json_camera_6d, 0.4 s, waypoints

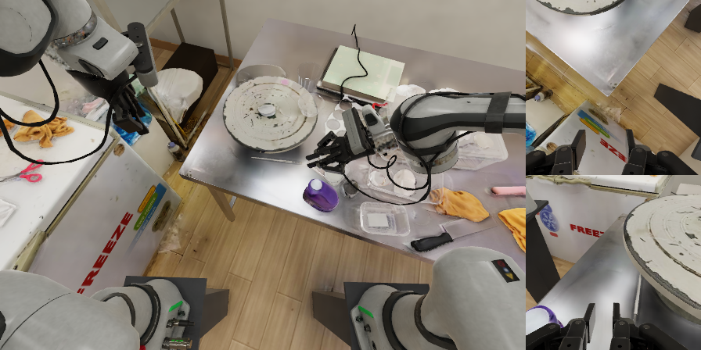R 145 -41 691, -81 30 51, -7 -91 42, 23. L -271 -118 510, 1 40 92, 33 86 -38, 47. Camera 701, -1 -42 -91
{"right": {"position": [0.145, -0.041, 0.691], "rotation": [-0.583, -0.302, -0.755, -0.070, -0.906, 0.417], "gripper": 0.023}, "left": {"position": [-0.271, -0.118, 0.510], "rotation": [0.943, -0.309, 0.126, 0.333, 0.862, -0.382], "gripper": 0.047}}

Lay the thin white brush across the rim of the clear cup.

{"right": {"position": [0.115, -0.055, 0.754], "rotation": [-0.584, -0.404, -0.704, 0.128, -0.902, 0.412], "gripper": 0.023}, "left": {"position": [-0.271, -0.116, 0.510], "rotation": [0.943, -0.307, 0.128, 0.333, 0.862, -0.382], "gripper": 0.046}}
